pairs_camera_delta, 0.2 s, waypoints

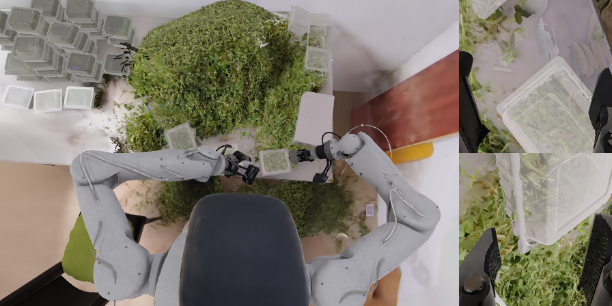R 277 22 1066, -70 21 68, -70 -5 -71, 55. L 50 50 1012, 56 6 83, -41 89 21, 68. Camera 1135, -1 -19 -98

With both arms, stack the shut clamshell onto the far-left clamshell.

R: rotation rx=+0.0 ry=+0.1 rz=+0.0 grip=+1 | L: position x=+10 y=-2 z=+0 rotation rx=+6.0 ry=+2.5 rz=+7.6 grip=-5
